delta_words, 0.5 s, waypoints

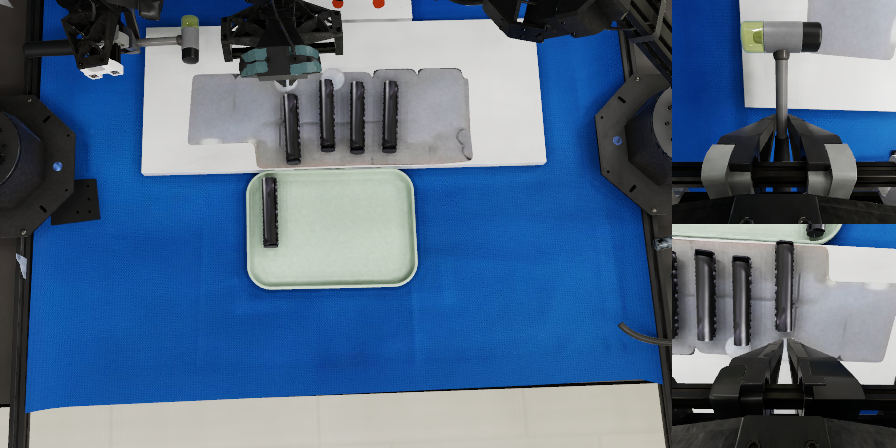R -68 854 363, 1 94 -34, -100 -2 -7, 2. L -282 854 416, 25 97 1, 6 0 -100, 9. Camera 925, 0 98 19, 100 0 0

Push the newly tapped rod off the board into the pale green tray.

R right 3 down 27 near 30 tipnear 1 cw 1 close 1 L right 0 tipaway 0 close 9
